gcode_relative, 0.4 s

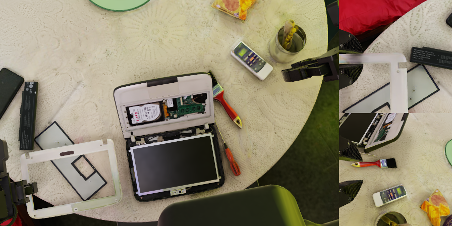R 326 -311 227, 20 48 -85, 26 -87 -43, 33. L 238 413 83, 8 1 -100, -9 -100 -1, 19. Camera 162 41 1223, 15 -4 -99, -27 -96 0

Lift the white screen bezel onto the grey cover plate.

T1 G91 G1 X-25.5 Y32.1 Z-15.0 A-2.1 B3.0 C-2.6 S27.2
T2 G91 G1 X-13.4 Y-2.9 Z-53.8 A0.0 B3.8 C0.3 S4.6
